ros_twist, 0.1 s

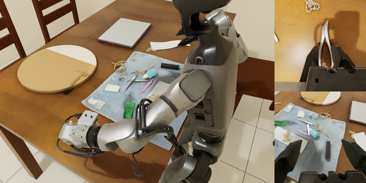R 177 -268 181, 73 36 -58, 43 -90 -1, 82. L 272 259 6, 8 -45 -89, -98 -19 1, 24. Camera -87 554 661, 37 -63 -68, -87 -50 0

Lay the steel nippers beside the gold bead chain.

right_twist: {linear: {x: 0.000, y: 0.000, z: 0.000}, angular: {x: 0.00, y: 0.00, z: 0.00}}
right_gripper: {position: 0.082}
left_twist: {linear: {x: 0.000, y: -0.001, z: -0.006}, angular: {x: -0.04, y: -0.02, z: 0.02}}
left_gripper: {position: 0.040}
